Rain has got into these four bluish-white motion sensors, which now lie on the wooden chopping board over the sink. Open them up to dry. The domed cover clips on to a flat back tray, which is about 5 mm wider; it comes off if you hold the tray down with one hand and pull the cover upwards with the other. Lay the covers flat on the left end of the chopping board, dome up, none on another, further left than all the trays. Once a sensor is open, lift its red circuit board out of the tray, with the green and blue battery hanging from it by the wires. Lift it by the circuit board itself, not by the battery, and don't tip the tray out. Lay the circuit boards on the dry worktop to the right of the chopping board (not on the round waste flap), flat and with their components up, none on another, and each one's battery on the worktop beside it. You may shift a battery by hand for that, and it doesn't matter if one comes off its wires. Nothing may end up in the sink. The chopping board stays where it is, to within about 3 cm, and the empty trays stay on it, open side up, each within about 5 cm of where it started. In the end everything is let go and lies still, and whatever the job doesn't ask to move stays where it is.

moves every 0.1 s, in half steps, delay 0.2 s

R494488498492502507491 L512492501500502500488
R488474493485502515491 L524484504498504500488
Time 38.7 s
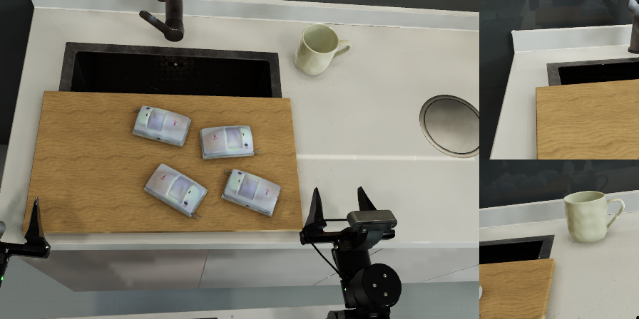C565 R568683319490501599599513510088 L425686311508505600600504492088

R494470494479506523495 L532472504496510502494
R498480494472508528500 L536464506494516504500
R498486494470508530500 L540464507492524505500
R496486494470508530500 L542470505490528507500
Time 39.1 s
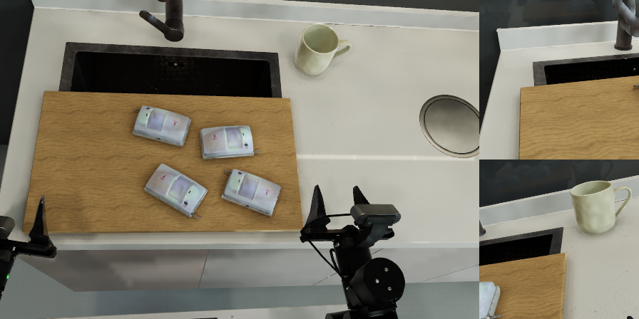C565 R565678318489512599596526507079 L431683312514509599599504486077

R496486494470508530500 L544472503488530507500
R496486494470508528500 L544474503488530507500
R496486494470508528500 L544474501488530507500
R494486494470508528500 L544474501488530507500
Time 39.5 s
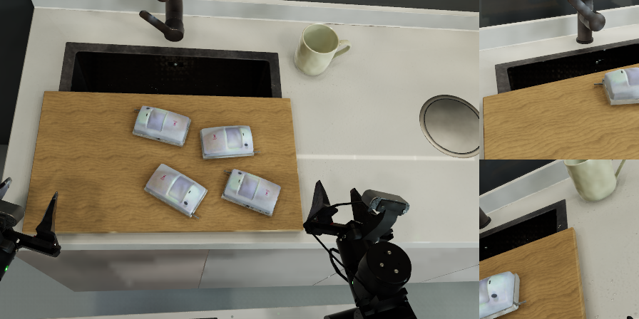C565 R564675317489529595590544497079 L438677313530518593595506468077

R492484494470508530500 L544472501490530507500
R491484491470506530500 L544474501490530505500
R491484491472506530500 L544474501488530505500
R491486491470506530500 L544474501488530505500
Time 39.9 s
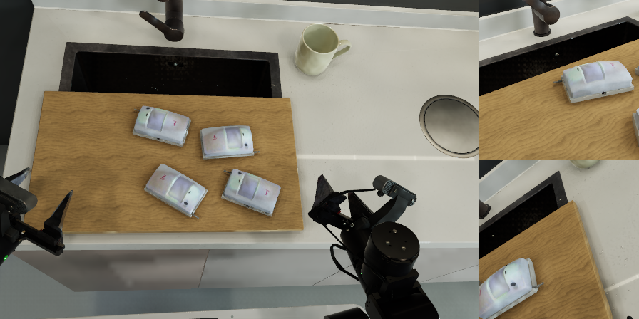C565 R562671316486545588580558484079 L446672314545527585587506451077

R491486491470504530500 L544472499488530507500
R489484489470504528500 L544474497488532507500
R489484489470504528500 L544474497488532505500
R489484489470504528500 L544476497488530505500
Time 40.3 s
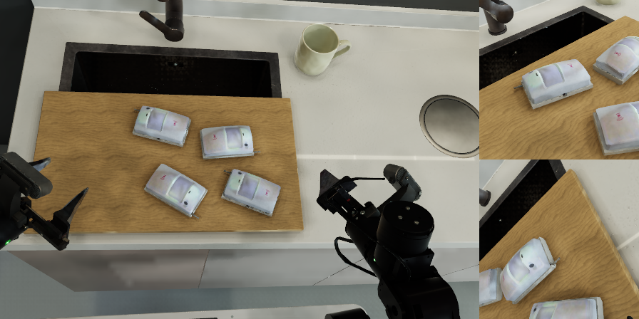C565 R560668315479557579567567469079 L454667315558536572577505436077

R489484489470504530500 L542474497488530505500
R489484489472504530500 L542472497488530505500
R489484489472504526500 L542474497490530505500
R489486489477504523500 L536478494490526503500
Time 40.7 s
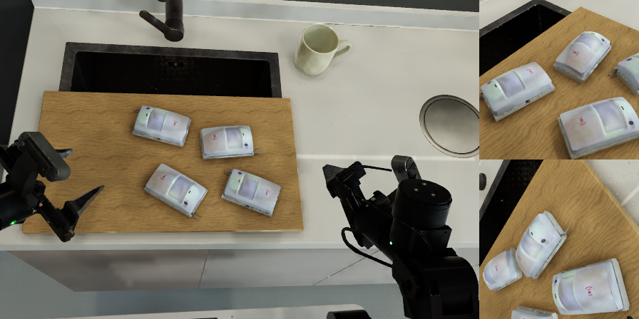C565 R559663314469567567551571452079 L462661316569546556562501422077

R491490489481502519500 L530482494492522503500
R495494492487502511500 L518488493496514502500
R489482489485502515500 L526482494496510500500
R485468487481504519500 L538472496496510500500
